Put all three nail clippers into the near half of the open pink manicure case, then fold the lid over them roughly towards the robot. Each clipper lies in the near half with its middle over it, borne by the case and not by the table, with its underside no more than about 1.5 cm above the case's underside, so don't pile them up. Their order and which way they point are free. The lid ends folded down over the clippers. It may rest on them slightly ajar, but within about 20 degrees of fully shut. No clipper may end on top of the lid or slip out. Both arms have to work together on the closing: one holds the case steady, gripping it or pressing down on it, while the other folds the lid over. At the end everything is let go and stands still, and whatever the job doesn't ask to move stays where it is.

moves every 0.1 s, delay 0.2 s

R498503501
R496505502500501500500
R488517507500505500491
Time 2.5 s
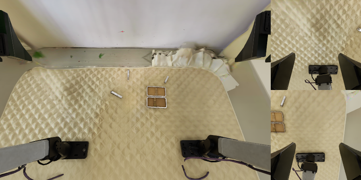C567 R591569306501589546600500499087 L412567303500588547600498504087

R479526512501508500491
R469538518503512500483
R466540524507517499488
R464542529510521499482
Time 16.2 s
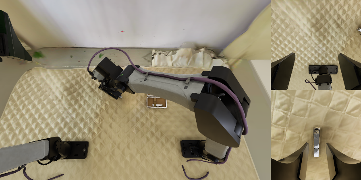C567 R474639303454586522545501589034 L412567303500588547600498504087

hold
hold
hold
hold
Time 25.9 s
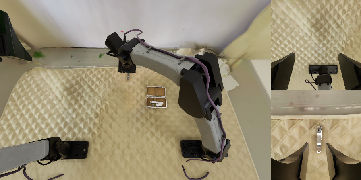C567 R491636336497587549600505499034 L412567303500588547600498504087

R502516500502503494500
R502514499502503495500
R502506501502502497500
R502499503502502499500
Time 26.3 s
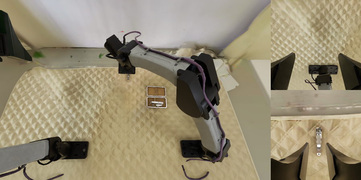C567 R491640335501587549600501497034 L412567303500588547600498504087

R502498503
R501499501
R501499501
hold
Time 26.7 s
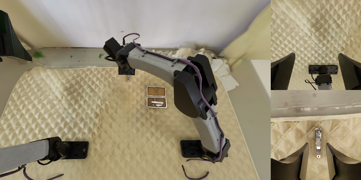C567 R492640336502586551600500496034 L412567303500588547600498504087

R501502500500497499492
R501506501499494497492
R501507500499494497489
R502506500498494497494
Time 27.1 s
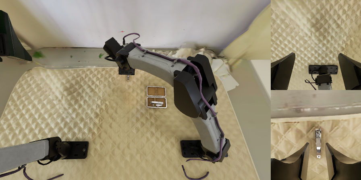C567 R491640336502586551600500496027 L412567303500588547600498504087

R501505500499496498476
R501505499499496498479
R500504499499497499491
R501504499498497498491
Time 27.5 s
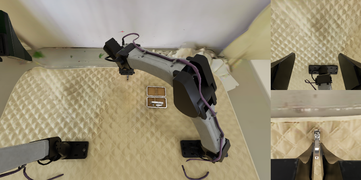C567 R491641336502586551600499498010 L412567303500588547600498504087

R501504499498497499491
R501499498
R500493498
R500482497
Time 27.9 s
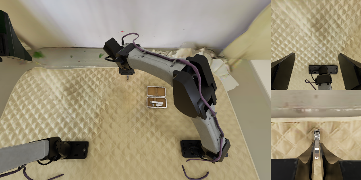C567 R491641336502586551600498501010 L412567303500588547600498504087

R499472496
R500463495499498500491
R502459493499497501491
R511465485498489500491
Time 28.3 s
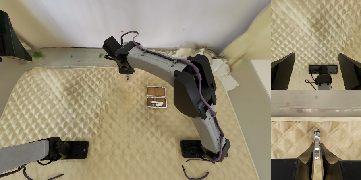C567 R491637337502586551600497502010 L412567303500588547600498504087

R518466478499482501491
R523466468500471503491
R522462470504464507491
R519462475506458511491
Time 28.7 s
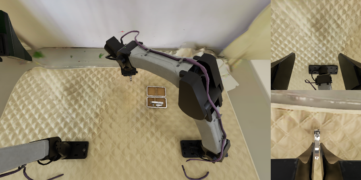C567 R499637328502589545598490517010 L412567303500588547600498504087

R517466478506456512491
R515470477506454512491
R515473474506452511491
R516474470506451511491
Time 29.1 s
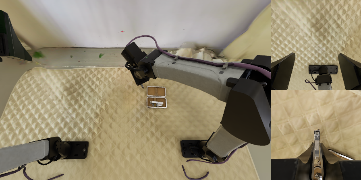C567 R511634317483590539584493553010 L412567303500588547600498504087

R516474469506451511491
R517475468505451511491
R518477466504451510491
R518480465503454509491
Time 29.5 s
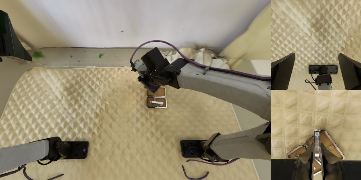C567 R522633306465590527554496584010 L412567303500588547600498504087

R519484462502457508491
R513491467500467507491
R507497473499475507491
R500502481499484506491
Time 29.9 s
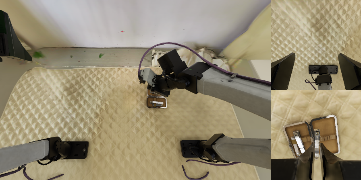C567 R530632298455588512517495598010 L412567303500588547600498504087

R498505486499491506491
R496504491499495507491
R493502496500497507491
R492497499501498507491
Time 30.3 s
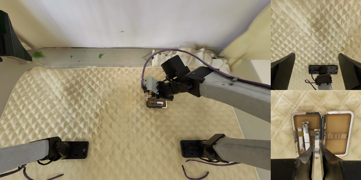C567 R532636294454589505505497600010 L412567303500588547600498504087

R492495499500499507491
R493494498499499507491
R493494497499499506491
R493494497499499506491
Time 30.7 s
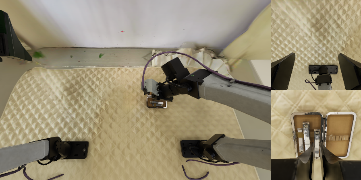C567 R531637294453588506504495600010 L412567303500588547600498504087

R494494496498500506491
R495494497498500505491
R496495498499500504491
R497495499
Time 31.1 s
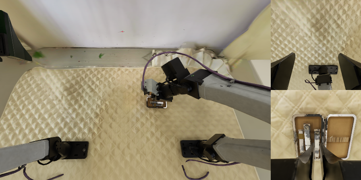C567 R530637294450587505504497600010 L412567303500588547600498504087

R498495500
R499496500
R500496501
R501497501
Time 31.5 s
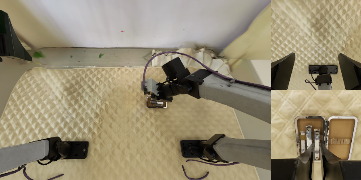C567 R530637293449586503503498600010 L412567303500588547600498504087

R501498501
hold
hold
hold
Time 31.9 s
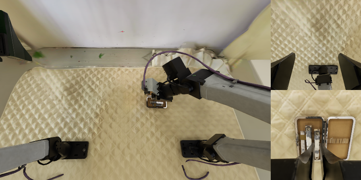C567 R530636294448585504503497600010 L412567303500588547600498504087

R500503499
R500506499498500499491
R500509499 L503502499
R500510500497500498491 L506503499501502499500
R500512500497500498491 L522511497503506498489
R500513500497500498491 L536515495506509497489
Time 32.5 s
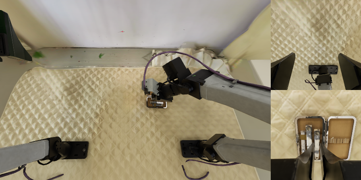C567 R530636293448585504504497600010 L413567303501589546600498503087

R500512500497500498514 L554519493511514496479
R500511500497500498506 L563518494515515494485
R500510500497500498500 L568520496517516493477
R500509500497500498500 L570520500518515491485
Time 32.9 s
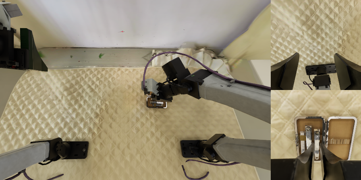C567 R530637293449586504504498600019 L428577298510589545599495487062

R499503501500500500500 L569521503518514491477
R498498503502500501500 L569521505518513490485
R496487507505500503500 L569519506518513490477
R495477509508500505500 L570518506519512489485
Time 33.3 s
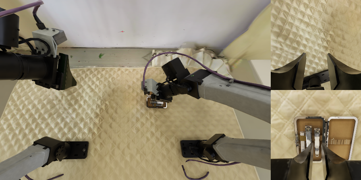C567 R530637294449586504504498600016 L451589293527583548593491463034

R496471511505500506500 L571516506519512488480
R498469512501501507500 L572515506519512487488
R503477518490501510500 L573513508519512486486
R508484519481500513500 L575514508518512486494
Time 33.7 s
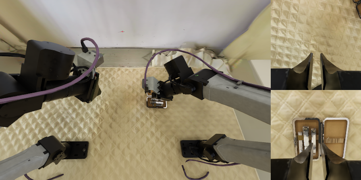C567 R529631297444583509506493600016 L473601289542576549582491443006

R510494522474498517506 L577518507517513486500
R509501519471497520506 L578517506517513486500
R504503512474495522505 L578514505517514485500
R500502508478495522500 L578511505517514484500
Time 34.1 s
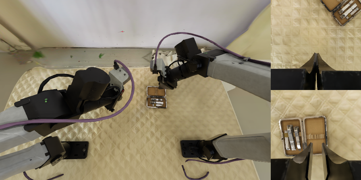C567 R533628310433574499512512599021 L494613287556569546569492428000

R496507498484495517500 L567509505516512485500
R494512493489496512500 L556508506515510486500
R494516489492496508500 L537507507512506488500
R495520490494497505500 L525507508510504490500
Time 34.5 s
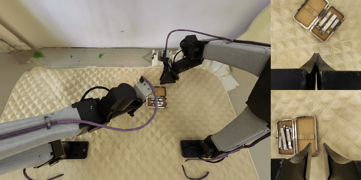C567 R534631315422562489508528596022 L513623285567560543557495418000

R497522491494497503500 L515509507508502492500
R498521492495498502500 L512511505506501493500
R498515494496498502500 L509509504505501494500
R498511494497498502500 L508506503505501495500
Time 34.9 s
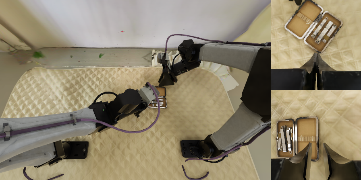C567 R533635314421560486506531595022 L518629287571555544555496416000

R498509493497498502500 L508499503505501495500
R498509493497498502500 L507496503504501495500
R498508492496498502500 L506495502504500496500
R498508492496499502500 L504497501503500497500
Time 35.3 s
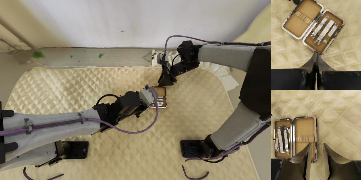C567 R533635314421559486506530595022 L519632287572553544554496416000

R499507492496499501500 L503498501503500498500
R499504494497499501500 L503499502502500498500
R499501498 L502499502
L501500502
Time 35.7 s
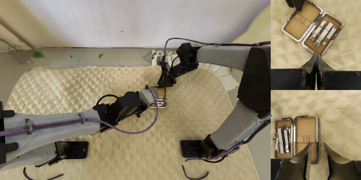C567 R533637313420558484504532594022 L519631287573552544554496416000

R500499498 L501499501
R500498499
R500498499
hold
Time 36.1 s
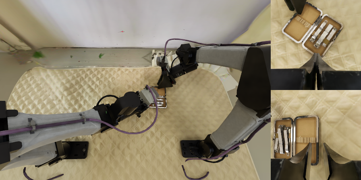C567 R532638313420557483504533594022 L520631288574550545554497416000

hold
hold
hold
R500499502
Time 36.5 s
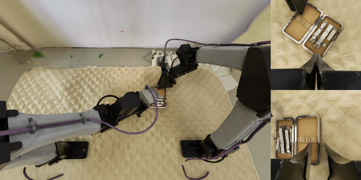C567 R533638312420557482504534594022 L520631288574550545554497416000

R500499502
hold
hold
hold
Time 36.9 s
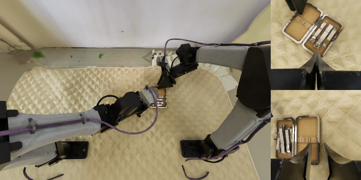C567 R533637312420557483504534594022 L520631288574550545554497416000

hold
L503508501
L506516503
R500501500 L506519503
R500502500 L506514503
R500503500 L504510502
R500503500 L501513500
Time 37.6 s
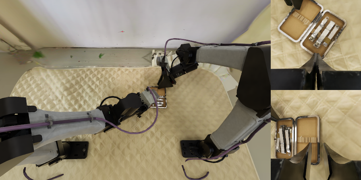C567 R533637312420557483504534594022 L521636288574550545554497416000

R500504499 L498514499
R500504498499499500500 L495513499
R500504497 L494513499499500503500
R500504496498499500500 L494512499499500504500
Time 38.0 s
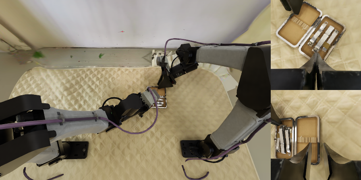C567 R533637312420557483504534594022 L523636289575547546554497416000

R499502493496500500500 L494512500498500504500
R499501490495500501500 L494512500498500504500
R499500490495500501500 L495512500498500504500
R499500490495499501500 L495512500498500504500
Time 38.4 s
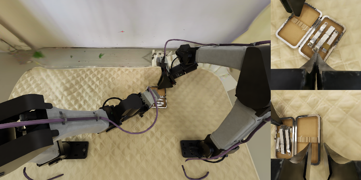C567 R533638311420557481503535594022 L523637289575547546553497416000

R499497492496500501500 L495512500498500504500
R499495492497500500500 L495511499498500504500
R499490492498500501500 L495512499498500504500
R499485492 L495511499498500504500
